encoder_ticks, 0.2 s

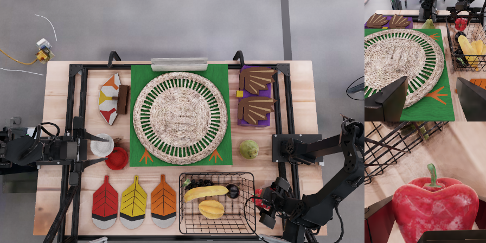R joints 68 80 40 -42 19 100, -196 -323 56, -1 35 -94, 84 -51 -20, 65. L joints 0 37 54 -46 0 0, -2 221 306, 0 -87 -49, -100 0 -1, 45. Camera -2 -3 920, 13 -1 -99, 0 -100 1
2825,2953,2497,1574,2265,3186,65,2048,2468,2666,1522,2046,2048,45

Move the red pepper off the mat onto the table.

2823,2959,2488,1590,2263,3187,25,2048,2468,2666,1522,2046,2049,46
